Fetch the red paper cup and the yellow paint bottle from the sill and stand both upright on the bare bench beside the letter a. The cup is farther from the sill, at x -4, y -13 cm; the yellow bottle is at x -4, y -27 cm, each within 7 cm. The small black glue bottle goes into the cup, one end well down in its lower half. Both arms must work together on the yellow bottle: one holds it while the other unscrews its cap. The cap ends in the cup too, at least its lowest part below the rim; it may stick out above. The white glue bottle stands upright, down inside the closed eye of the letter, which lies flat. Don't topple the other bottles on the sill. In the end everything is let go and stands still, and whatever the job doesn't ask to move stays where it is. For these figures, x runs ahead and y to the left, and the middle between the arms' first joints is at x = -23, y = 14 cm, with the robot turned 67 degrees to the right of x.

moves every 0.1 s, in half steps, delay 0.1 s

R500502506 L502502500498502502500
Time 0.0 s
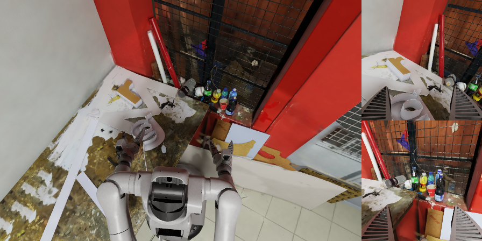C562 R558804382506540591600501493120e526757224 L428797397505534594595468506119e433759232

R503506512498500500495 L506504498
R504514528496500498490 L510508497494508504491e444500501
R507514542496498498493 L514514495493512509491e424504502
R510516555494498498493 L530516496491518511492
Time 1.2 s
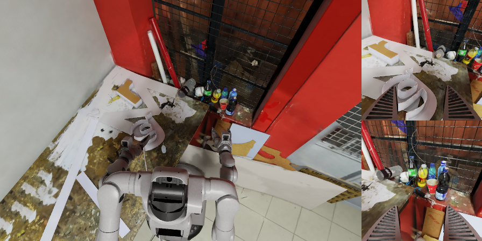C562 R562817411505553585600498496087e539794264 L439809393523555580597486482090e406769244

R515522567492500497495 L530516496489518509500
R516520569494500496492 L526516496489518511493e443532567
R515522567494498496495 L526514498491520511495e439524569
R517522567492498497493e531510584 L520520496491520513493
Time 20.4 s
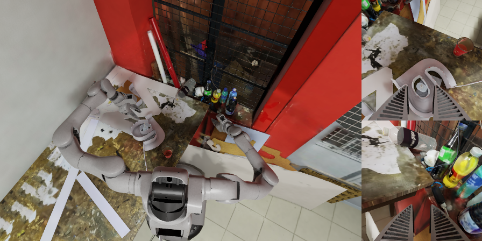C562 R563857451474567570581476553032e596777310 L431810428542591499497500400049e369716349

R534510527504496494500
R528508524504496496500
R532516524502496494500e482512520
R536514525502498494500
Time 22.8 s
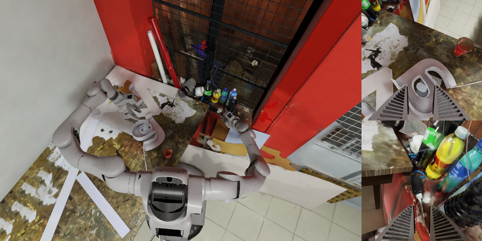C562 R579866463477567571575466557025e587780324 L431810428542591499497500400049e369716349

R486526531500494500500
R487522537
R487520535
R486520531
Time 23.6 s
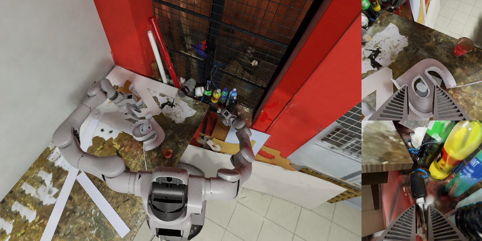C562 R577875472475567570573465559021e571780341 L431810428542591499497500400049e369716349

R494506502
R492512495e482490522
R498504500
R494504498e493492513
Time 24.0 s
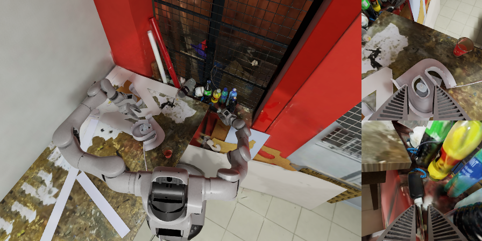C562 R577876473475567570573465559021e565778345 L431810428542591499497500400049e369716349

R498502502
R500500502500498502480
R500498502500498502480e508498499
R500496504e513504491
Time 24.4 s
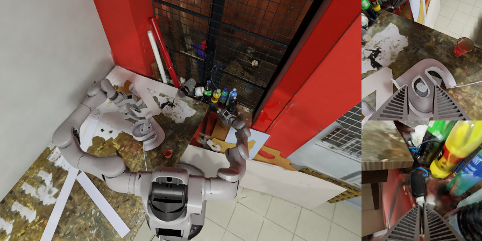C562 R577877472475567570573466559006e563777348 L431810428542591499497500400049e369716349

Re515508487
R504504498e515506487
R504498496e519506484
R505494494e539514467
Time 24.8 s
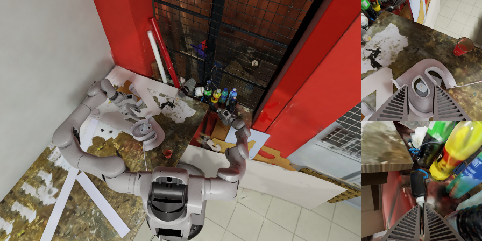C562 R576876472474567570573466560006e565777346 L431810428542591499497500400049e369716349

R509484491
R517478493
R511474483
R506454475
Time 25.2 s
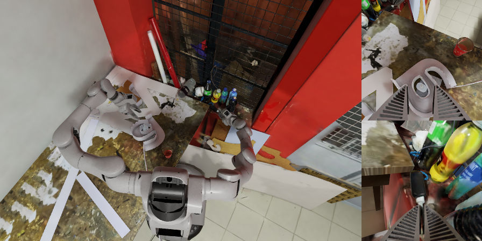C562 R576873471473567569572466560006e575780338 L431810428542591499497500400049e369716349

R504438470
R495430464494492504496
R487426461487484509496
R483414467483478513496
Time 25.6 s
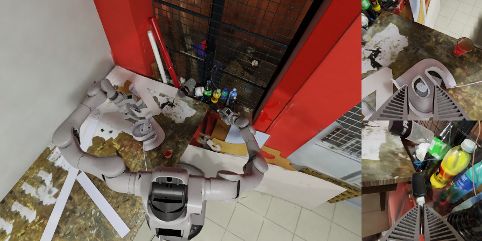C562 R574860464469568566571470564005e587778328 L431810428542591499497500400049e369716349

R480402474483474515496
R491434493493486509496
R505472508
R500494504
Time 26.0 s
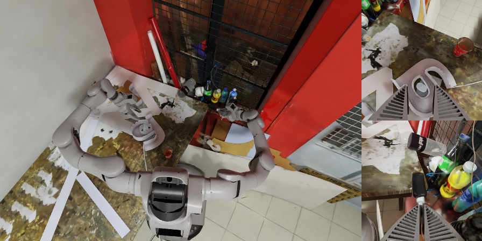C562 R571847459456571555563481575005e593771330 L431810428542591499497500400049e369716349

R498496502
hold
hold
hold
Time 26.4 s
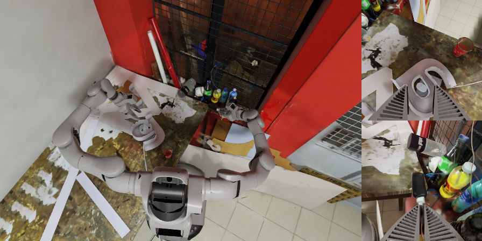C562 R571847460456571555563481575005e593771330 L431810428542591499497500400049e369716349

hold
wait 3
R493494491506494498496
R484490481509488493496
R471482464517482487496
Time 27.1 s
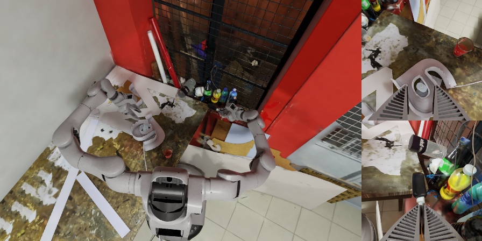C562 R569845458455570555560478577005e595770327 L431810428542591499497500400049e369716349

R466476455522476480496
R463482443524472478496
R463480445524472480496
R461480443524474478496
